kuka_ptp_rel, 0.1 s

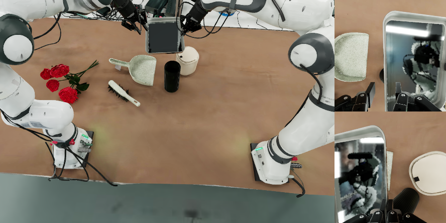R joints 23 24 15 -89 21 123 20, 540 -23 319, -5 46 -89, 10 -88 -46, 6. L joints 2 1 -29 -116 -30 126 -15, 516 187 344, 4 -48 -88, 9 -87 48, 35. Camera -289 14 1030, 45 2 -89, 7 -100 1

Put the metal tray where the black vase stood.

R: PTP_REL {A1 -0.10, A2 -0.03, A3 0.08, A4 -0.07, A5 0.41, A6 0.02, A7 -0.20}
R: GRIP(0.0)
L: PTP_REL {A1 -0.16, A2 0.40, A3 -0.13, A4 -0.18, A5 -0.02, A6 0.67, A7 -0.07}
L: GRIP(34.7)
